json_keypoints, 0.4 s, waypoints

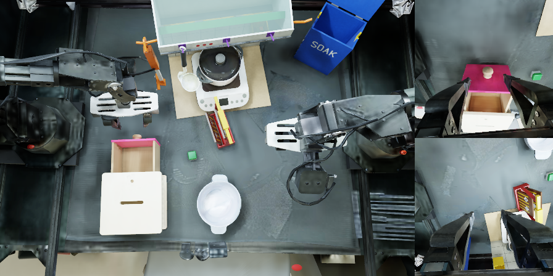R -48 -174 205, 1 1 -100, 0 100 1, 43. L 7 211 110, -17 7 -98, 10 -99 -9, 54. Camera -177 14 870, 20 0 -98, 2 -100 0
{"right": {"points": [-48.3, -174.8, 325.5, -47.5, -205.4, 205.3, -47.5, -142.6, 205.7]}, "left": {"points": [27.5, 202.3, 227.9, 11.1, 173.9, 106.6, 3.4, 247.3, 113.1]}}

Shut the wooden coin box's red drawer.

{"right": {"points": [-48.1, -174.8, 325.4, -47.4, -205.6, 205.2, -47.4, -142.7, 205.6]}, "left": {"points": [81.7, 223.6, 186.7, 17.2, 175.1, 90.3, 2.0, 248.3, 92.6]}}
